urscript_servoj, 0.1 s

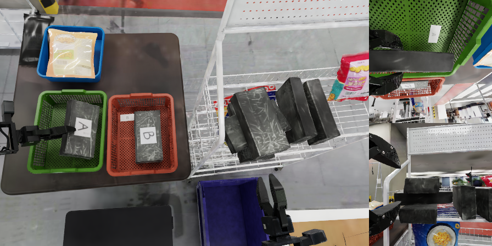R joints 65 -50 -19 -88 -136 18 59, 241 -532 153, 100 9 -1, -1 0 -100, 77. L joints -38 34 -57 -50 93 44 -22, 461 126 -55, 26 -75 -60, -1 -63 78, 47. Camera 171 -218 867, 32 -10 -94, -5 -99 9
servoj([1.1386, -0.8662, -0.3235, -1.5333, -2.3785, 0.3111, 1.0350]) # right
rq_move(59) # right
servoj([-0.6620, 0.5847, -1.0011, -0.8731, 1.6179, 0.7705, -0.3908]) # left
rq_move(133) # left

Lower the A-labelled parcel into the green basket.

servoj([1.1285, -0.8794, -0.3205, -1.4913, -2.3842, 0.3332, 1.0536]) # right
rq_move(62) # right
servoj([-0.6666, 0.5618, -1.0110, -0.8333, 1.6042, 0.7607, -0.4117]) # left
rq_move(244) # left
